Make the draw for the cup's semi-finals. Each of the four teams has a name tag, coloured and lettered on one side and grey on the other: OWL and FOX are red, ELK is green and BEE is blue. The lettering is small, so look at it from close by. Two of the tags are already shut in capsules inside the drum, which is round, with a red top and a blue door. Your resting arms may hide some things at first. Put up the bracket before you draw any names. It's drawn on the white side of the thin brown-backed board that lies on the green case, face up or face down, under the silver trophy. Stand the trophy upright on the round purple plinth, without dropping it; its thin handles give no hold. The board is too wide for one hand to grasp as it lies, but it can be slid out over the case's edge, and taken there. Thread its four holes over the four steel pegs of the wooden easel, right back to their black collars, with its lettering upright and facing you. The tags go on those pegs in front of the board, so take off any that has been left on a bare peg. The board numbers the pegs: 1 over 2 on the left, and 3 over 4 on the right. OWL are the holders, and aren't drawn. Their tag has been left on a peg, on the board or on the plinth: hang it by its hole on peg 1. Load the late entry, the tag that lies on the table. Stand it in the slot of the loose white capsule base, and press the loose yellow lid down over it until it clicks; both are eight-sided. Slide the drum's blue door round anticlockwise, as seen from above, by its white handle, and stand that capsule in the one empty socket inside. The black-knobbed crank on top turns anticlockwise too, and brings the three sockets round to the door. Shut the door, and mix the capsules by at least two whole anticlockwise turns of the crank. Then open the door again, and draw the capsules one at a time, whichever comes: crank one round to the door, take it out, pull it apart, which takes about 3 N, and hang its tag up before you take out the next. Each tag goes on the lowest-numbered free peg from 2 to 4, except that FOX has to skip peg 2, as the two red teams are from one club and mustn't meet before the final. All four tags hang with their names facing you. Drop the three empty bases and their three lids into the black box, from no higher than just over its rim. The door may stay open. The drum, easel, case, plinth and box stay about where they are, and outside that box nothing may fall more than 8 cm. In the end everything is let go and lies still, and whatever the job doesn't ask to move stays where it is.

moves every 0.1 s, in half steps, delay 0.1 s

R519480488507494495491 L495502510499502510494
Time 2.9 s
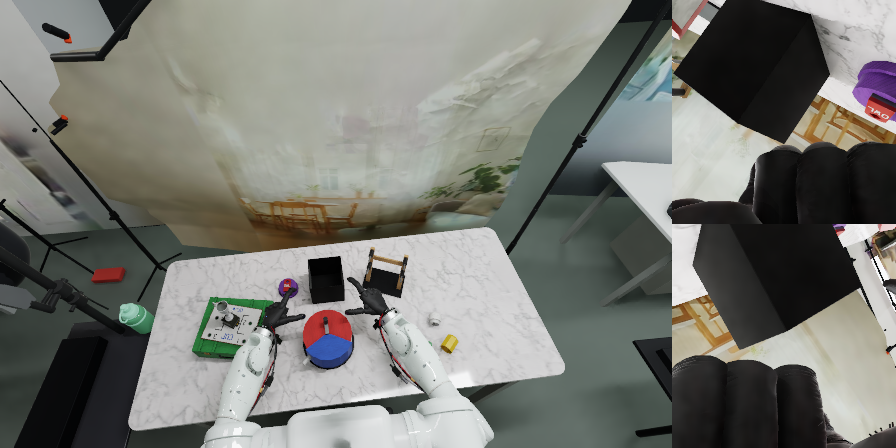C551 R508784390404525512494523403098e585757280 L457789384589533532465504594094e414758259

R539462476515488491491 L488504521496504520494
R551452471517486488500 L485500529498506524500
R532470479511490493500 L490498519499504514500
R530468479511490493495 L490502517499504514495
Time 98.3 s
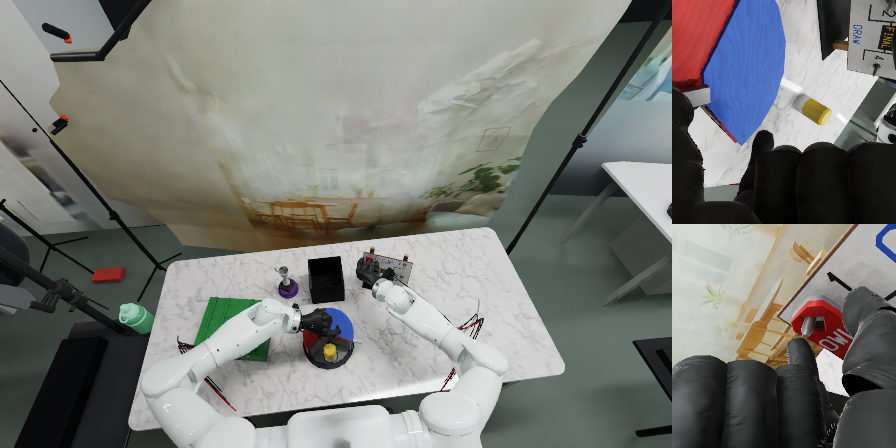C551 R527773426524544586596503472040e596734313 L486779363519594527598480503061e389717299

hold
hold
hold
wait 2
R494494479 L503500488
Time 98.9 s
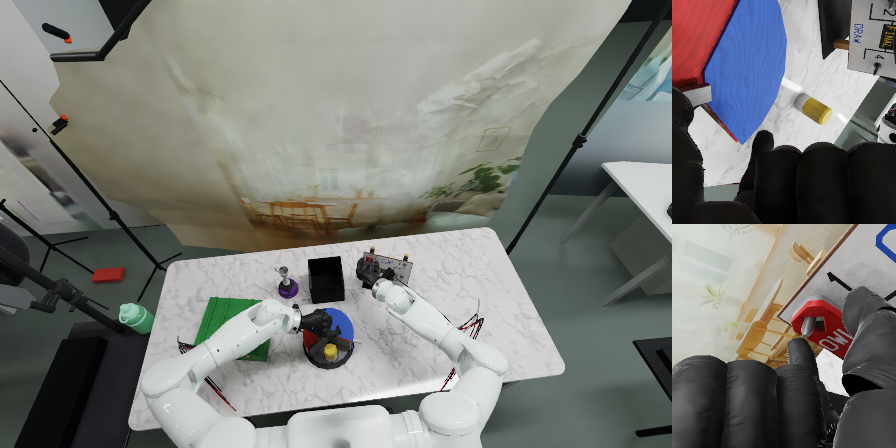C551 R527773426524544586596503472040e596734313 L486779363519594527598480503061e389717299

R488488459 L504500478
R483486446 L514500465
R485484446 L520500460
R510500447486492503509 L534498463
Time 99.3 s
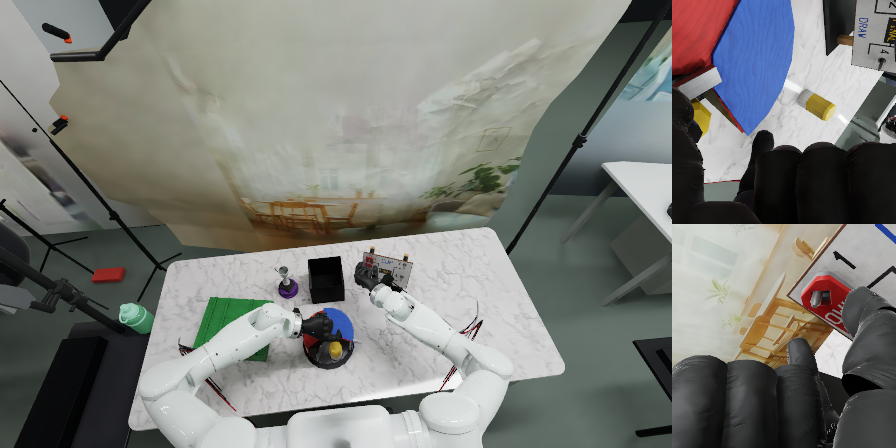C551 R525771418524544586596503472040e600733310 L488779358518595527598480503061e388717298

R535514449474486503509 L543498472
R559516456472484501513 L550498487
R557514454472482503510 L553498497
R537508474484490502506 L534498504
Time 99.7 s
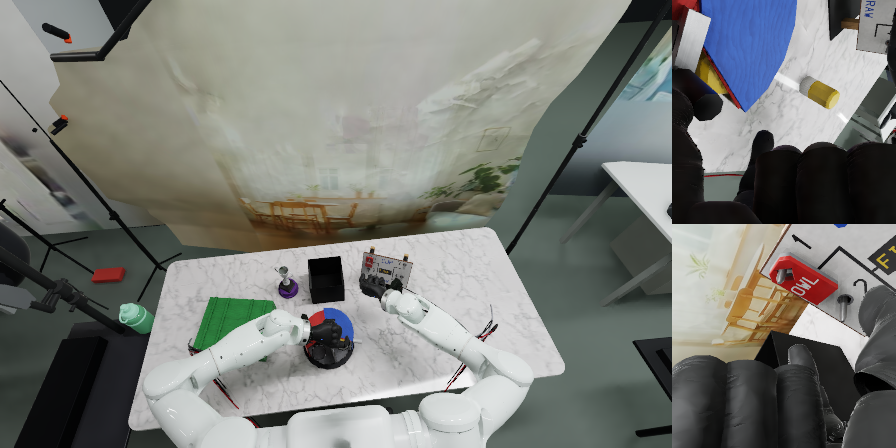C551 R532774406512562578599501484056e609726304 L497780354519595527598480503061e390720299

R539508476488494501507 L521498510
R544516462482488502507 L516498518
R549512469484492498500 L514496516
R551510473488492499500 L509494513
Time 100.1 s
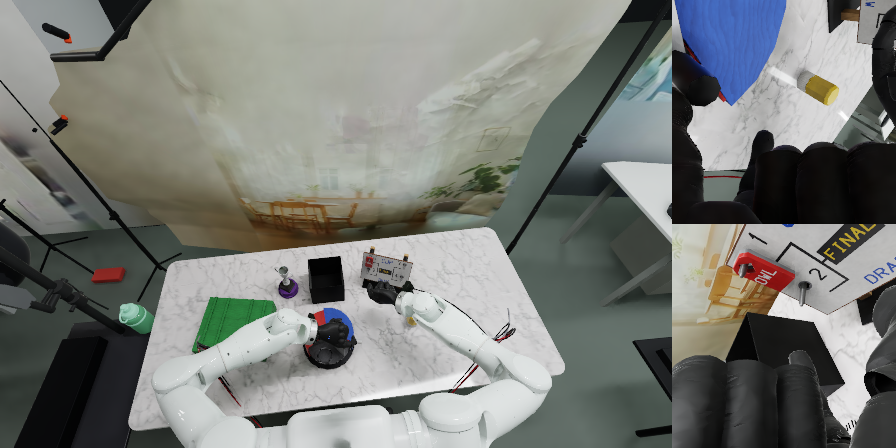C551 R540777401507570571599500489062e615720300 L501780355519595526598480502061e393721302

R554514465486490501500 L505494513
R560516466488492499500 L505494513
R560516468488492499500 L503494512
R562518464486490499500 L501494510
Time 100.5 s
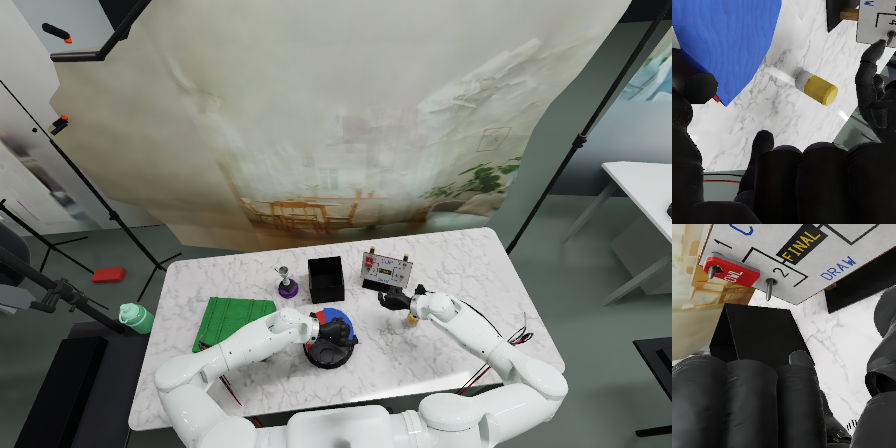C551 R549779393501576565600501498062e619714295 L502780355519595526598480502061e394721303

R559516470488492499500 L499494508
R555516470484488498500 L499494508
R551516469482484498500 L499496508
R546510483486490497500 L499496508
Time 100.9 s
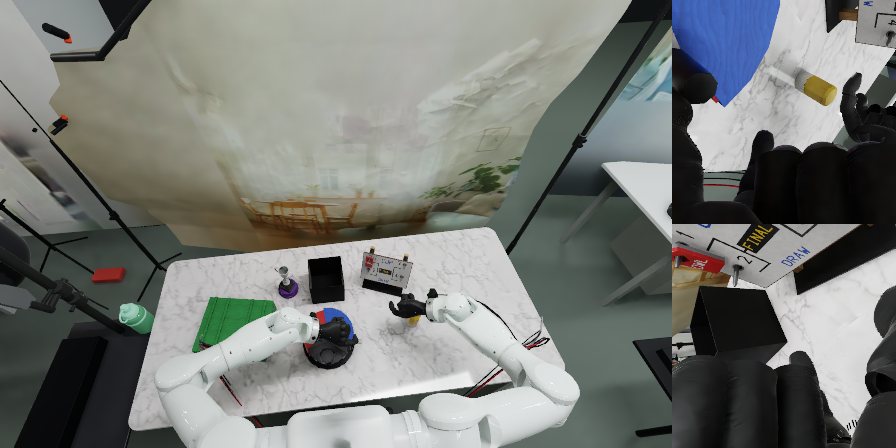C551 R558782387496582557600501506062e621710293 L502780355519595526598480502061e394721303

R537508488488490497500 L499498506
R530508485486486497500 L500498504
R527508491486488499500
R519504496490492499500
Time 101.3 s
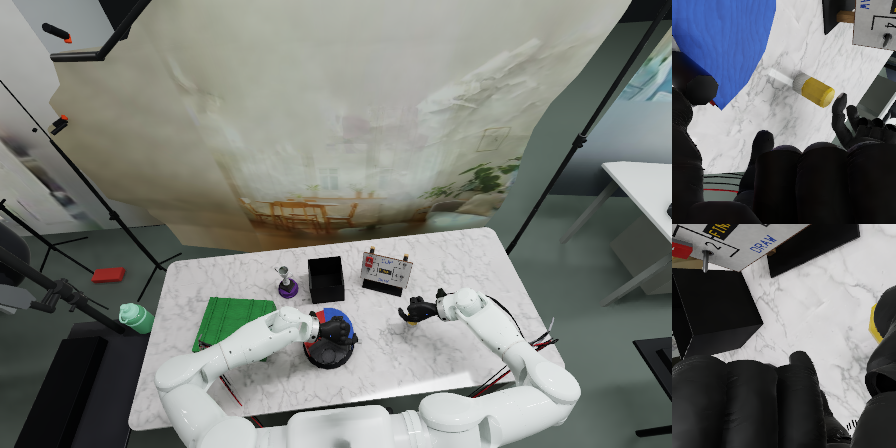C551 R566785383492588547599500517062e621710294 L501779356519595527598480503061e394721303

R514506497494496499500
R508508497496496500500
R508512497496496500500
R506510499496496500500
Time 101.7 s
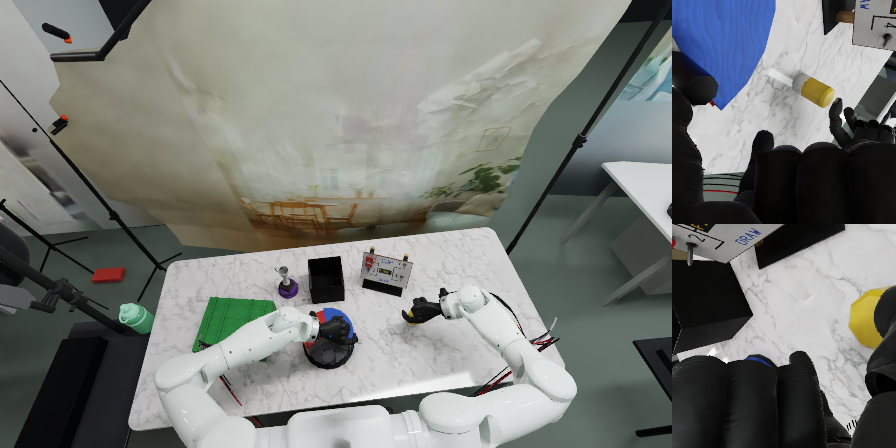C551 R568787382491590543598500520062e620711295 L501779356519595527598480503061e394721303

R508510499496496500500
R506508499
R504504500
hold
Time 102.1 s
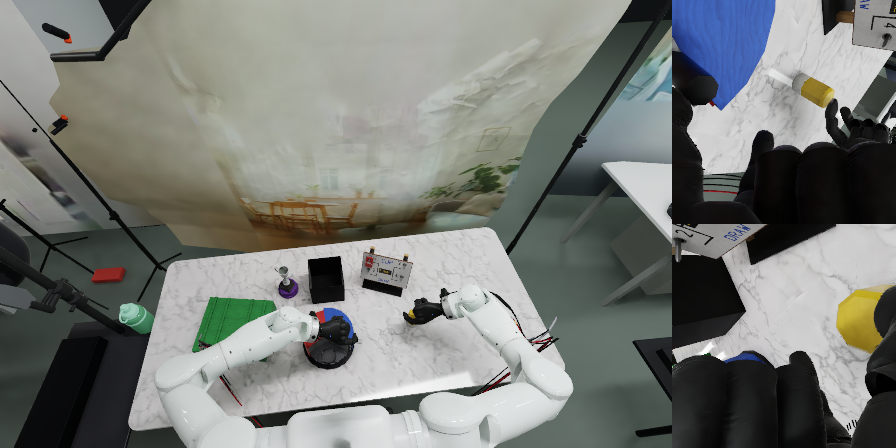C551 R569788382490590542598500521062e619712297 L501779356519595527598480503061e394721303

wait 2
R500520498 L498494496
R502542498 L497488492
R502550496 L495466493
R502544496 L490446497498498500500
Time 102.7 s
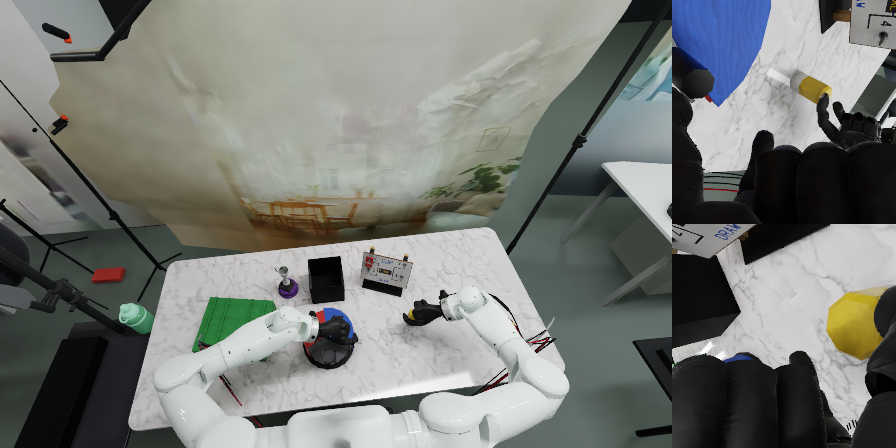C551 R569794382490590542598500522062e618715297 L501777355519595527598480503061e393720302

R502534498 L465460512495490491500
R502530498 L439488522489484487500
R502524500 L433510521487484489500
R502514498498502498466 L436512519489484489500
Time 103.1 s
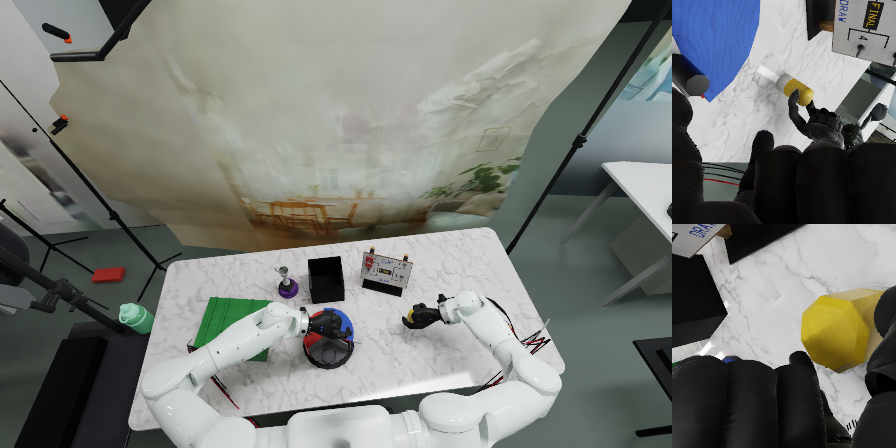C551 R569800382490590542598500522062e616717299 L492771359524594524596473512061e388717297

R500506498498500498466 L432514519487482487500
R500500500500500500485 L425518522485482486500
R500500500500500500491 L452514513491488493500
R500500500500500500491 L452512515491488493500
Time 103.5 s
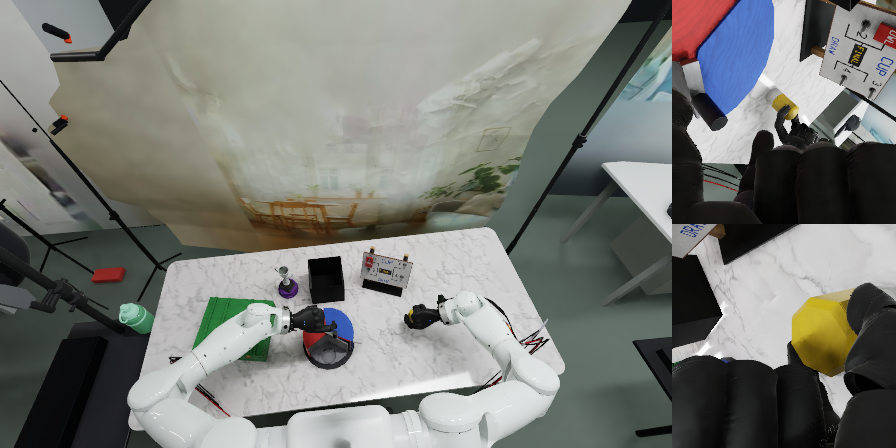C551 R570801381491591541598500522043e616718299 L482772363530593520591466522061e384716292

R500500500500500500491 L442510516489486487500
L423518524487480487500
L450516513491488493500
L453514511491488493500
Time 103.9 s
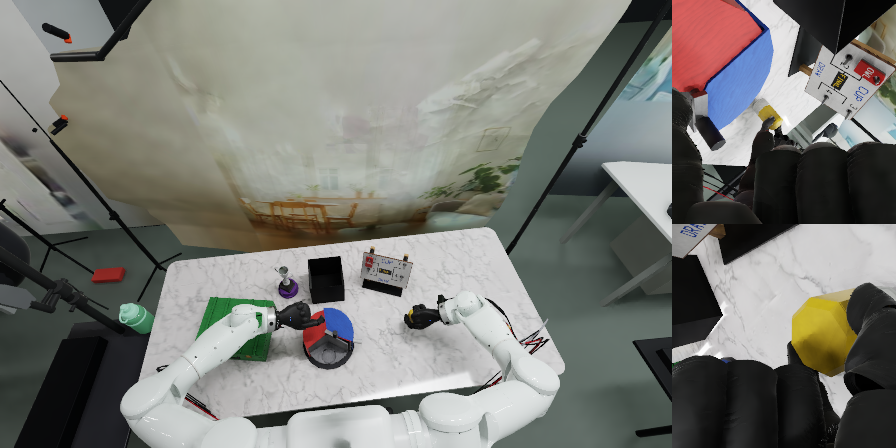C551 R570801381491591541598500522043e616718299 L470774368535592517585461534061e382716288

L442510516489486487500
L429516521487482487500
L450514513491488493500
L461512508493490493500
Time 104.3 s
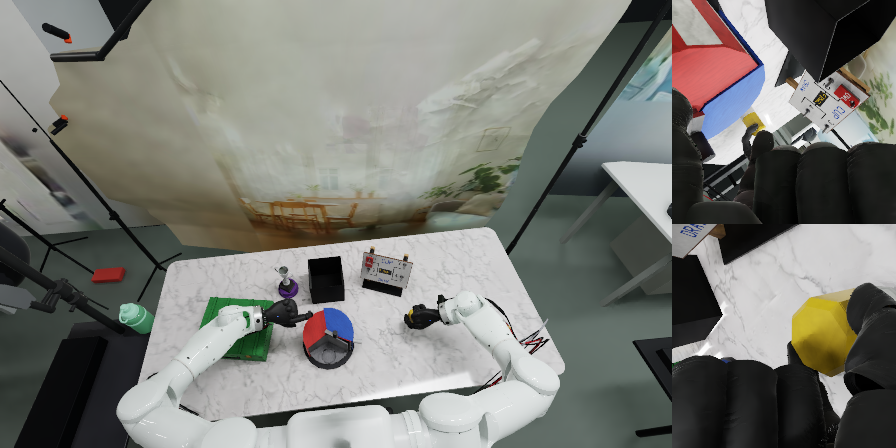C551 R570801381491591541598500522043e616718299 L461775371541590515579456543061e381715286

L465508508493490491500e499510490
L463512508492490495500
L471510505492494495500
L477508504494494495500
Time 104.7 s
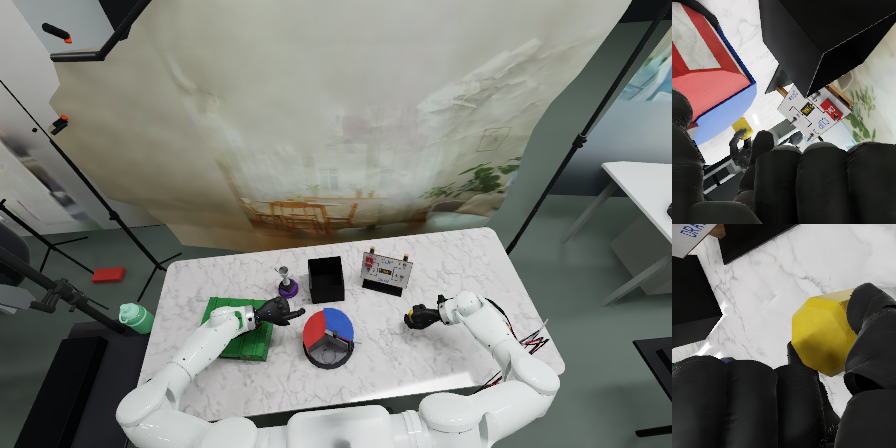C551 R570801381491591541598500522043e616718299 L454776373544588515574455549061e381716284

L481508504494494495500
L486508501494496495500
L484508500
L486506501496498498500
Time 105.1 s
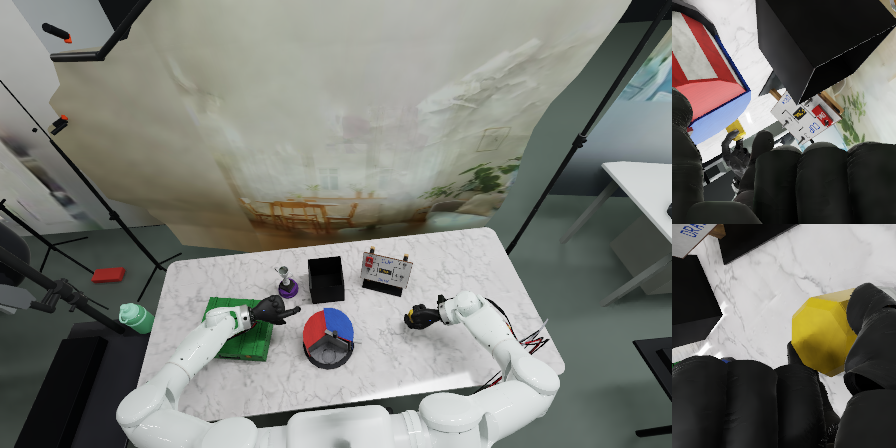C551 R570801381491591541598500522043e616718299 L450776375547587514571454553061e381717284

L486506501496496498500
L492504499
L498506496
L498504496
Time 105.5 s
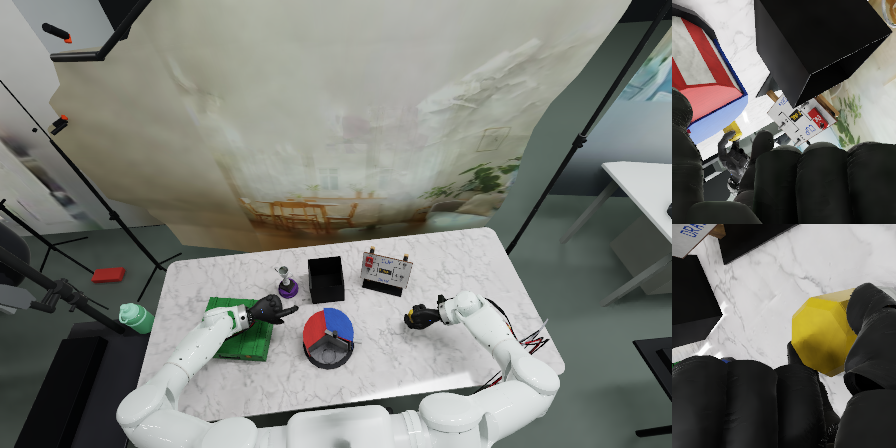C551 R570801381491591541598500522043e616717299 L448777375547587514569454555061e381717284

L498504496
L498504496
L498504496
L498504496
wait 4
R500474500
R500450500
R477452486500500502490
R451470469498498504490
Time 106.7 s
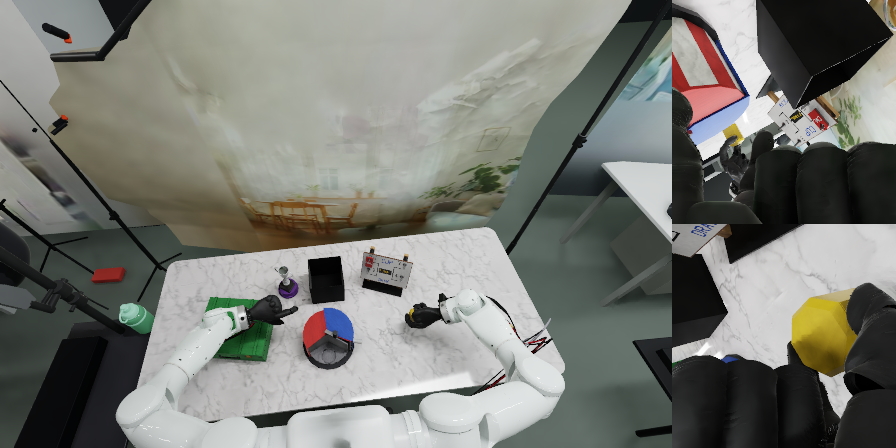C551 R569796381491591541598500521042e618715297 L448777375547587514569454555061e381717284

R436486453494496503490
R461492470
R463492470496496502490
R454490463496498502490
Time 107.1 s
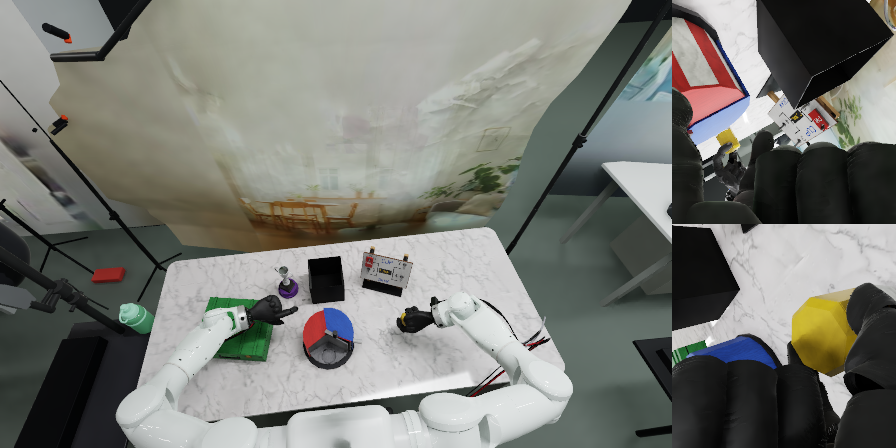C551 R560793374489592538597502523042e620713295 L448777375547587513569454555061e381717284

R438488453494496503490
R461492468496496504490
R463494470496498504490
R454492463
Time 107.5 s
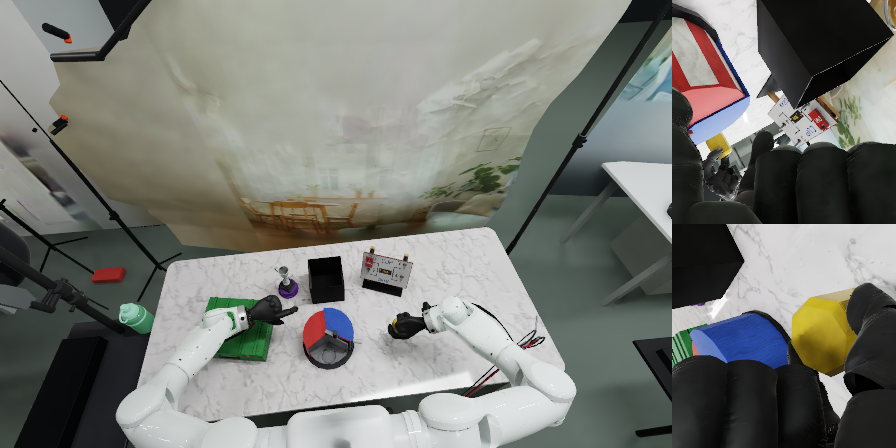C551 R550791367487593535597505523042e620712293 L448777375547587513569454555061e381717284

R437490451496496502490
R461494468496496502490
R463496470
R452496463496498502490
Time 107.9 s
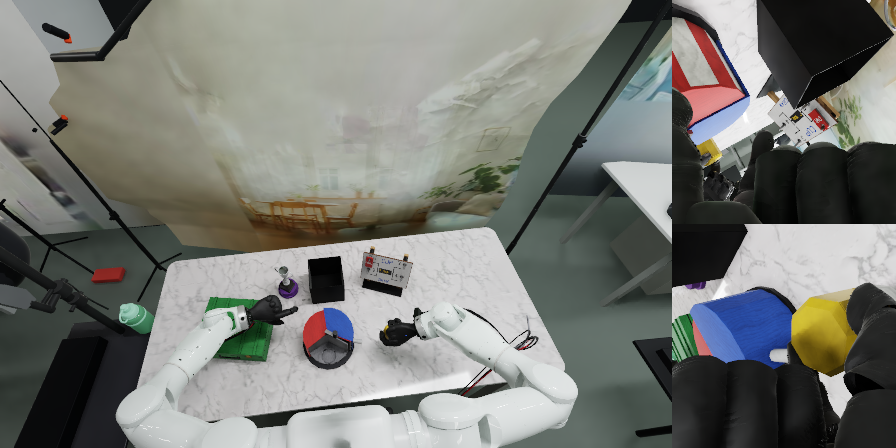C551 R542790361487593533597505524042e621712293 L448777375547587513569454555061e381717284

R437494449494496501490
R459496470
R457498467
R452502461
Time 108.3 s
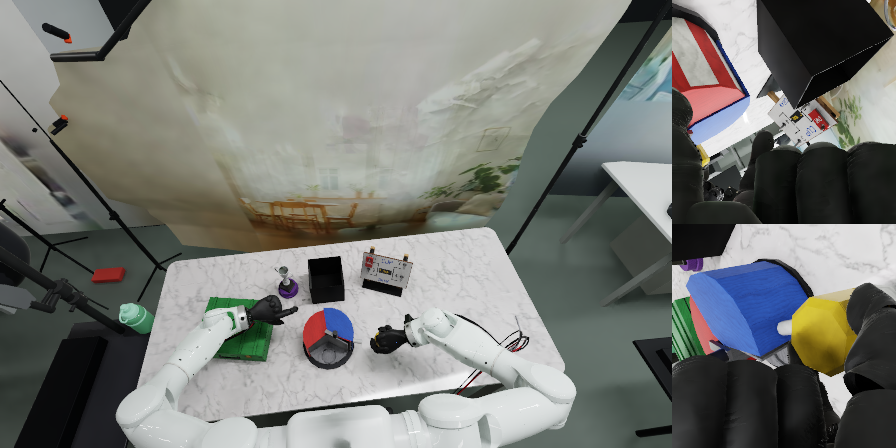C551 R533789354487594531597506525042e620713293 L448777375547587513569454555061e381717284

R435500447496496502490
R459500466
R459500470
R452506463500500496490
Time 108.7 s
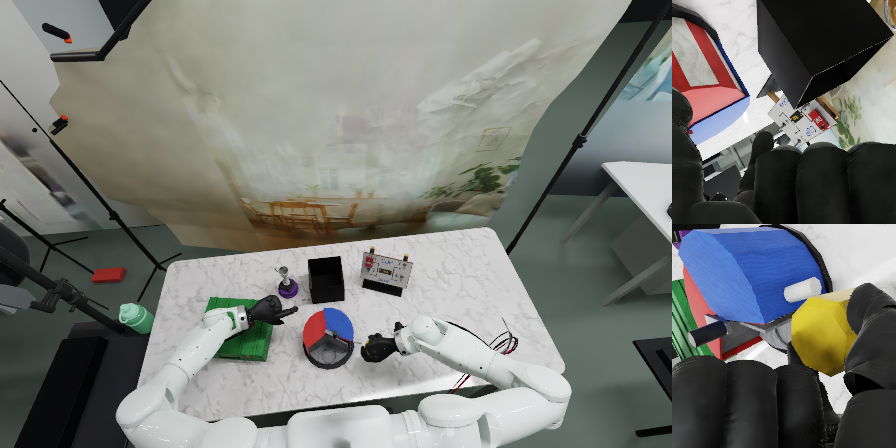C551 R524790347487595530597506525042e619716293 L448777375547587513569454555061e381717284

R433506449
R428502456502498500490
R427500466504498498490
R433498471
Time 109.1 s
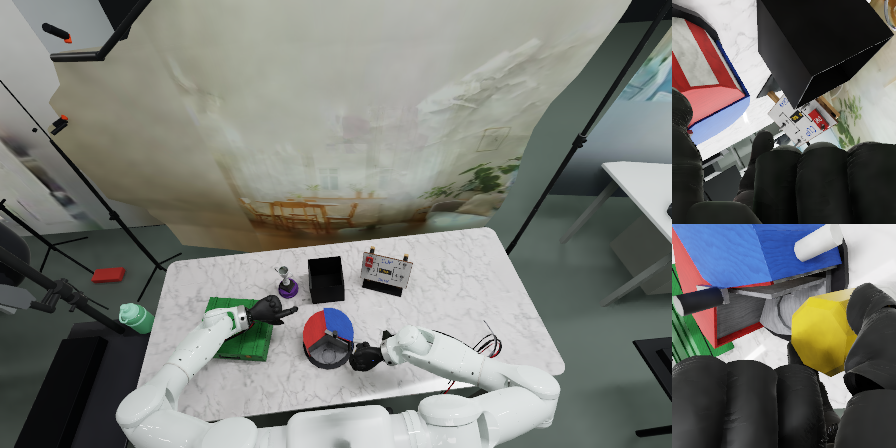C551 R511791340489594531597503525042e615723295 L448777375547587513569454555061e381717284

R431494487506500501490
R428492501508504501490
R425488502508502501490
R433490509508502501490
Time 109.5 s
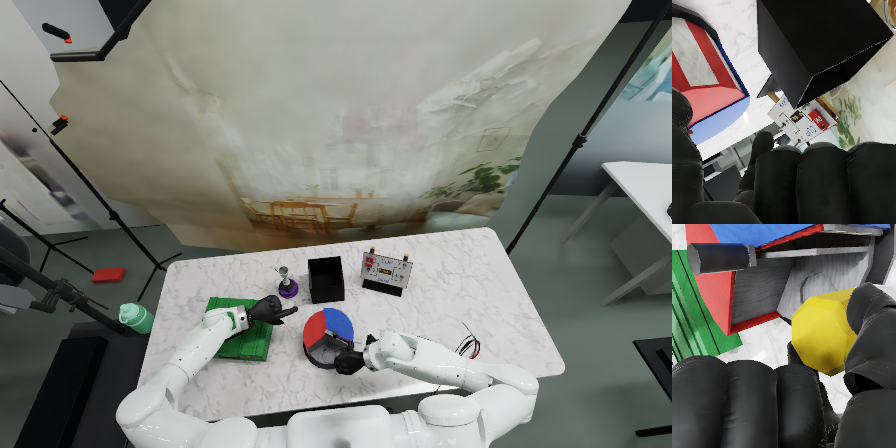C551 R498790339490593535597501524042e608732299 L448777375547587513569454555061e381717284

R444492518508502501490
R456496520508502501490
R464496516506502501490
R477498510
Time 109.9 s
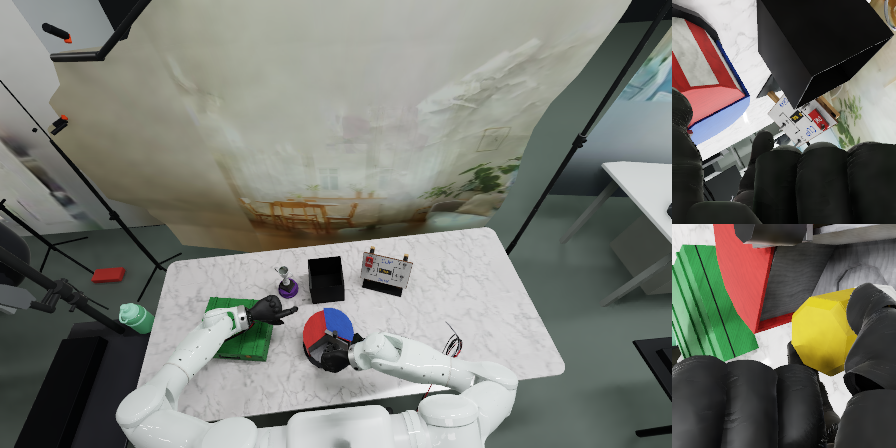C551 R489790341491591540597500523042e601738302 L448777375547587513569454555061e381717284

R487502513
R490506515
R490506515
R491504513
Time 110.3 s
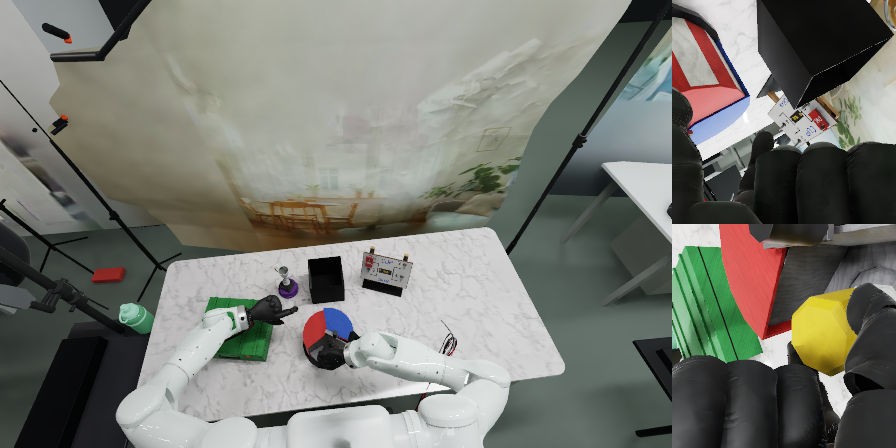C551 R486790344491591540597500522042e598740303 L448777375547587513569454555061e381717284

R493504513
R490502515
R491502513
R495500510
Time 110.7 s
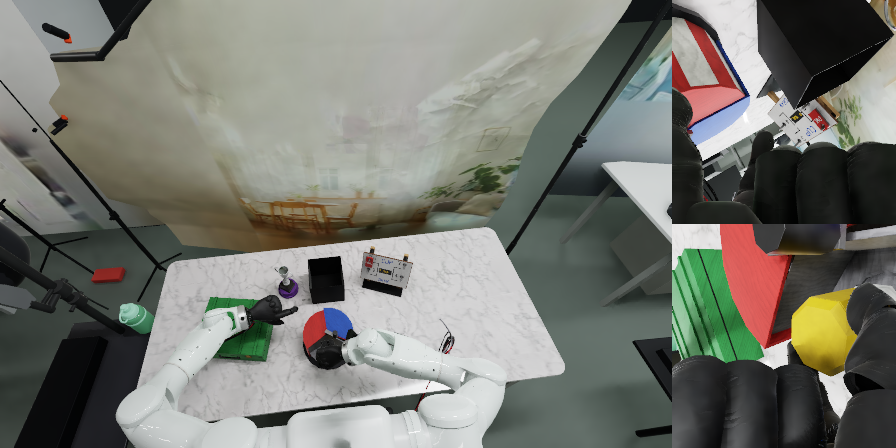C551 R485792346491591540597500522042e596741305 L448777375547587513569454555061e381717284

R498500504
hold
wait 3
R500508502502502500490
R502516502500502498490
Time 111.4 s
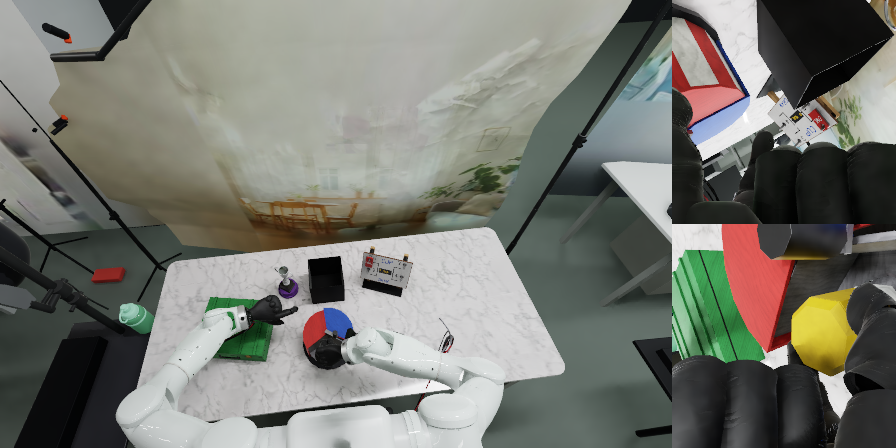C551 R484792347491591541598500522042e596741305 L448777375547587513569454555061e381717284

R504520498498502496490
R504514498
R502514498
R502516498
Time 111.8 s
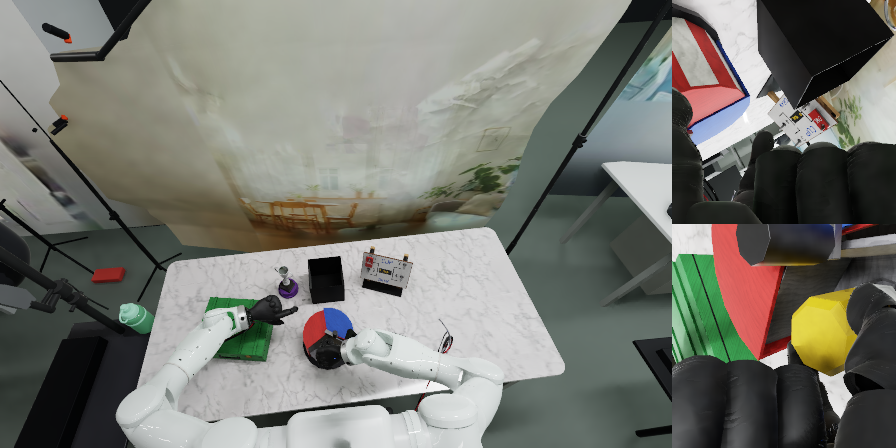C551 R485795347493591541598498521042e595741305 L448777375547587513569454555061e381717284

R500516496
R500516496
R500510496
R500506496
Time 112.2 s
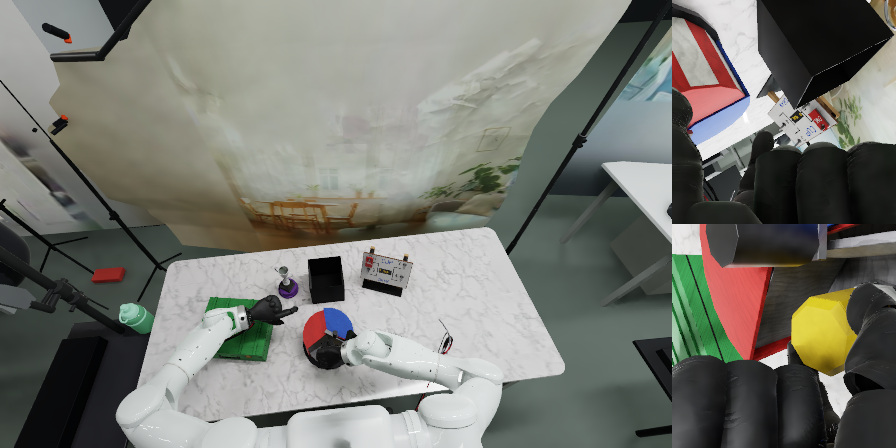C551 R485797347493591541598498521042e595742305 L448777375547587513569454555061e381717284

R500502498
hold
R500502498498500500526
R500502498498500500526
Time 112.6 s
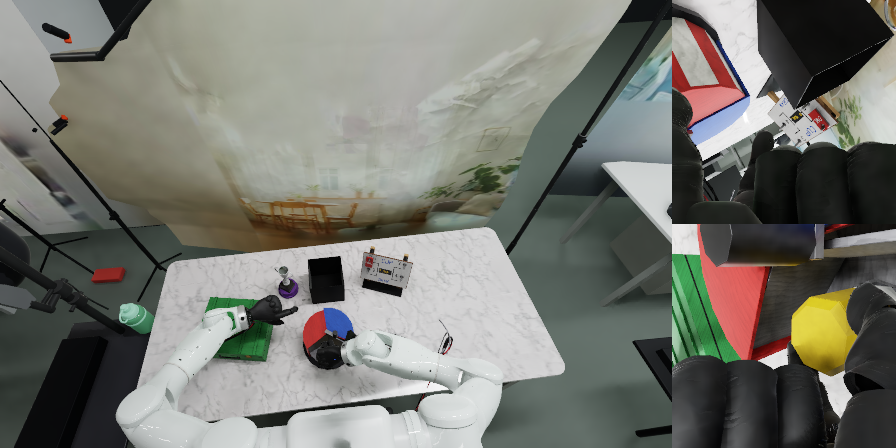C551 R485797347493591541598498521047e595742305 L448777375547587513569454555061e381717284

R500502498498500500516
hold
hold
hold
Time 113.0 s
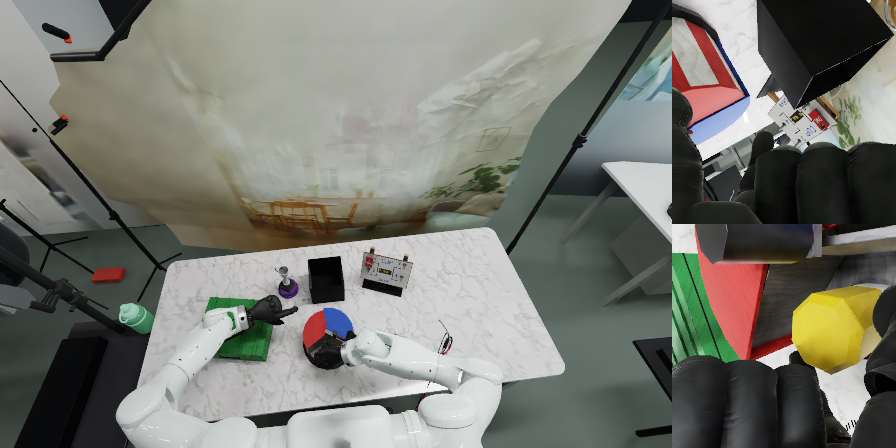C551 R485798347493591540598498521061e595742305 L448777375547587513569454555061e381717284

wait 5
R500480500
R500460500
R500446504
R501444506
R507454509514490503500
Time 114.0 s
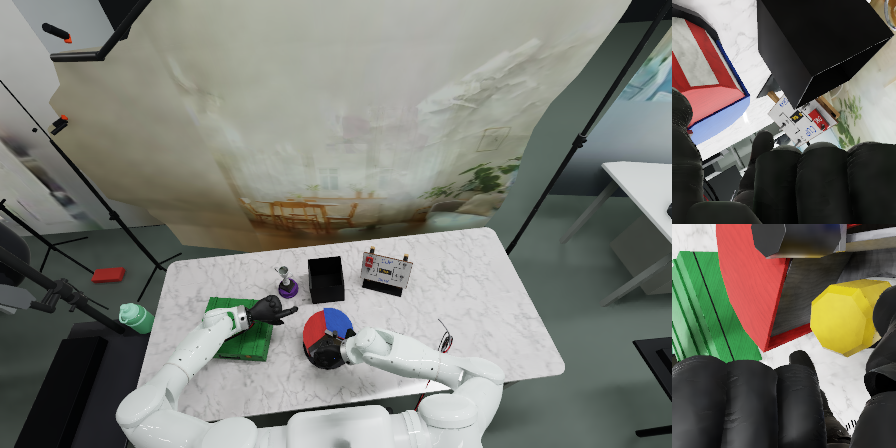C551 R485790346493592539598499521061e597740306 L448777375547587513569454555061e381717284

R511466513525480507500
R519478512527476507500
R517478510527476507500
R519478510527476507500
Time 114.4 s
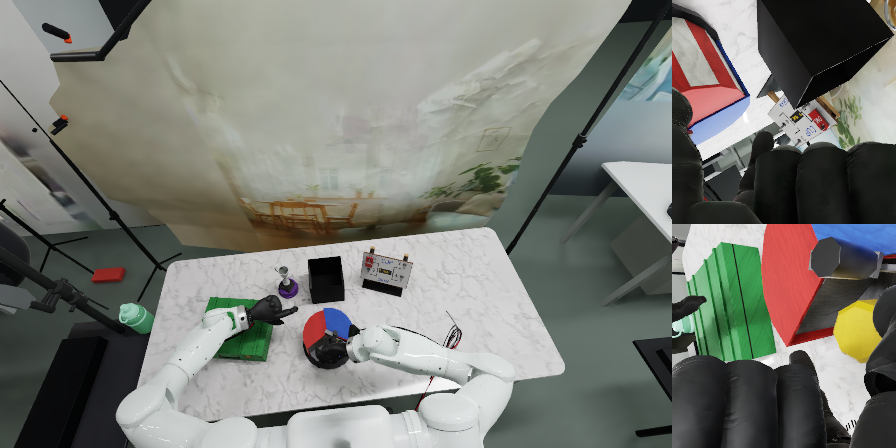C551 R487783349481582553593499536061e602734306 L448777375547587513569454555061e381717284

R519480508526474505500
R525486511524474502500
R529488513524474502500
R537496514522472500500
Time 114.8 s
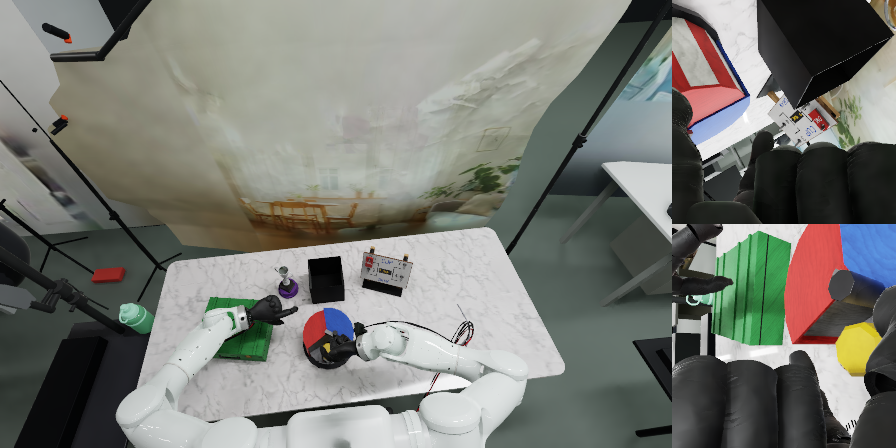C551 R490780350468572561586495551061e607728306 L448777375547587513569454555061e381717284

R541502512520470498500
R545508515516470498500
R545512513512470497500
R545518513508468497500
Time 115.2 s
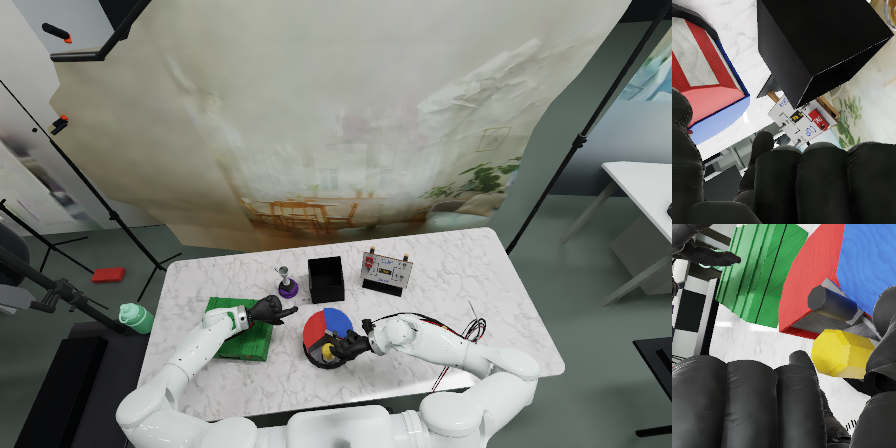C551 R497780351453564561572488568061e610722306 L448777375547587513569454555061e381717284

R543522511506466499500
R543526512502466500500
R539528510500466500500
R523516510500482500500
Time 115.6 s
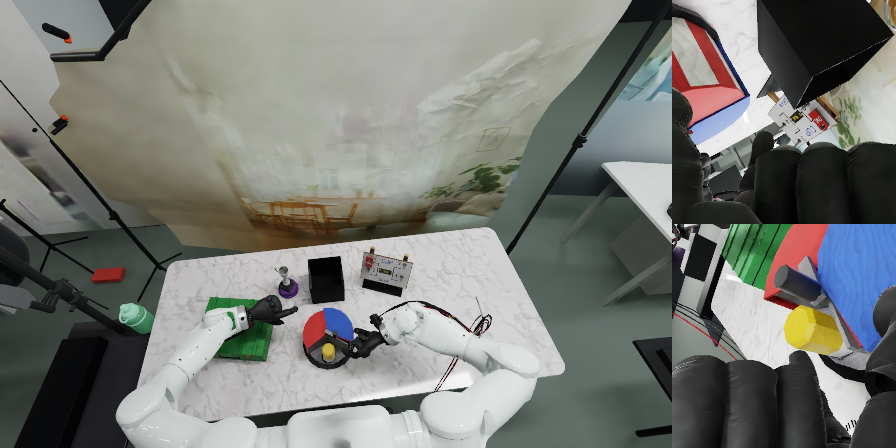C551 R505784352439563548553486584061e610721308 L448777375547587513569454555061e381717284

R517514510500484500500
R518514502500478502500
R521518506500480500500
R514512505500490500500
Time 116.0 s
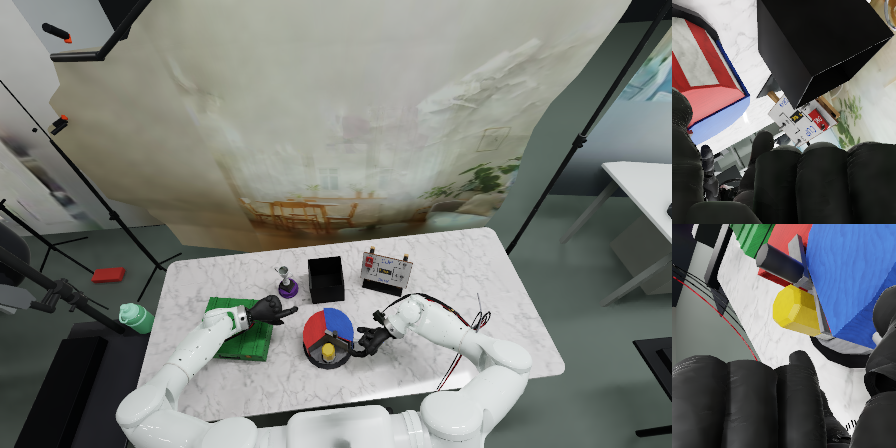C551 R510788353432563537538487591061e607722311 L448777375547587513569454555061e381717284

R506510505500494500500
R504512500500494500500
R502514502500494500500e490494517
R502516502500494500500e488492519
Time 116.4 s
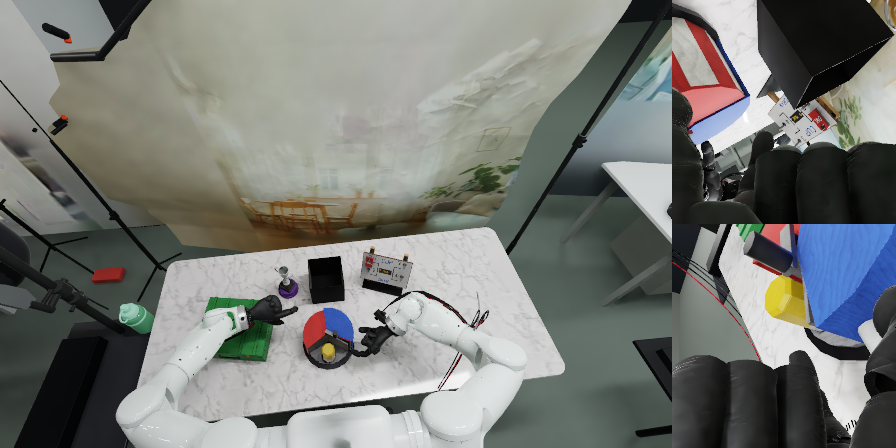C551 R511791353430563534535488593061e605723313 L448777375547587513569454555061e381717284

R504516502500492500500
R504512500
R502506502
hold
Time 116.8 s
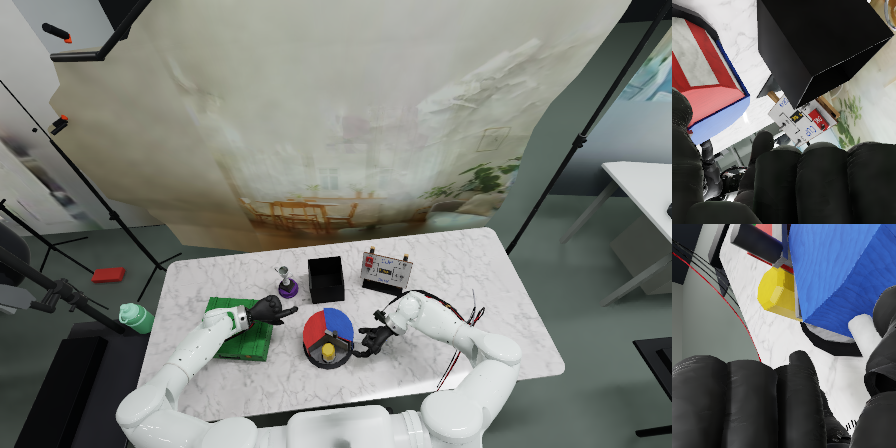C551 R511793353429563532532488594061e603723315 L448777375547587513569454555061e381717284

hold
hold
R494526499
R488554501
R487546467494504499500
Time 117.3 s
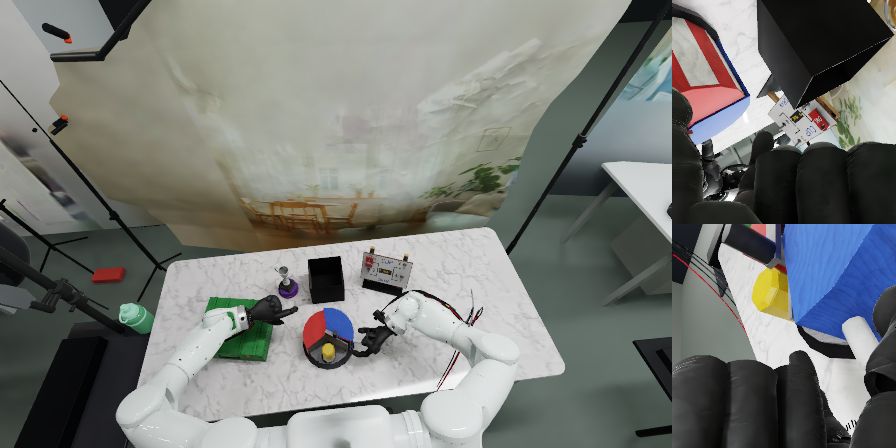C551 R510797354429562532531487594061e603724315 L448777375547587513569454555061e381717284

R490522437490510501500
R496506443492508501500
R486502442490510503500
R474496439488516503500
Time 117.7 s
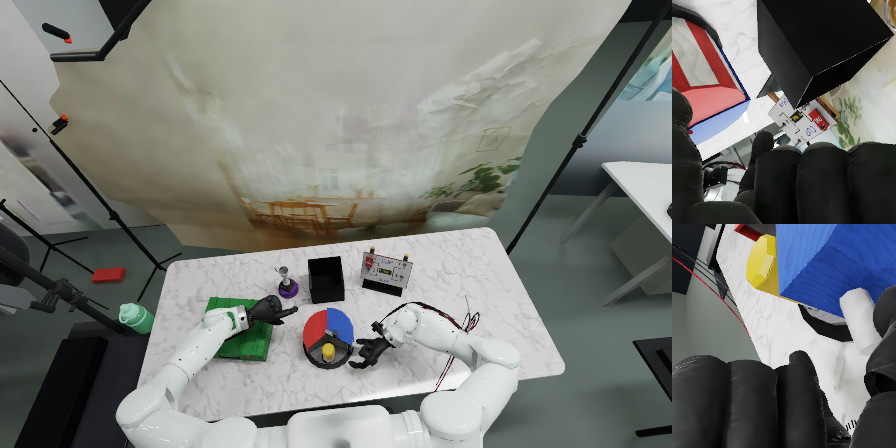C551 R508800345430563533537492592062e604726312 L448777375547587513569454555061e381717284

R475496435488512503500
R466496440487512505500
R453496445485516505500
R455496447485514505500
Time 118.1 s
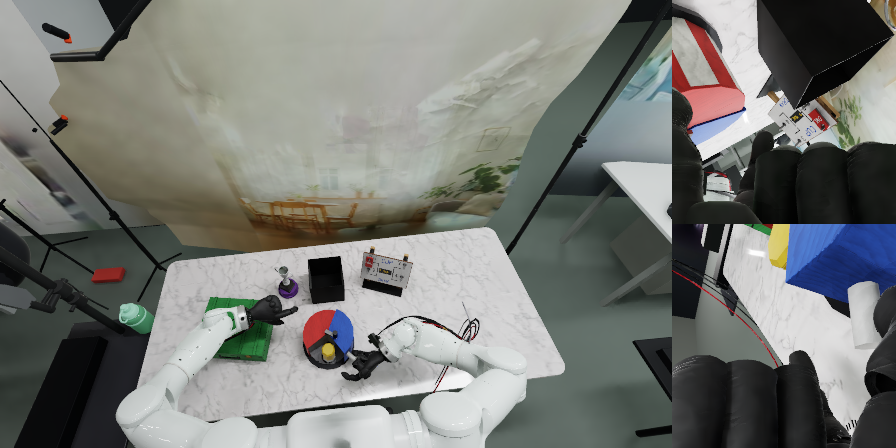C551 R502799335433565536547500588062e606727308 L448777375547587513569454555061e381717284

R448496456487512505500
R438496461485514505500
R441494466487512505500
R440494476488512503500
